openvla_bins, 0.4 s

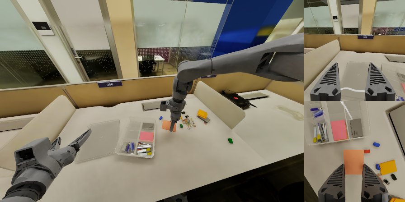R 143 178 620, 0 77 63, 25 -61 75, 72. L -384 170 425, -33 -22 92, 93 -22 28, 119. Base. Camera 631, 0 -78 -62

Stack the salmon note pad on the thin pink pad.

83 137 120 124 125 116 131 128 128 128 128 128 128 253 128 128 128
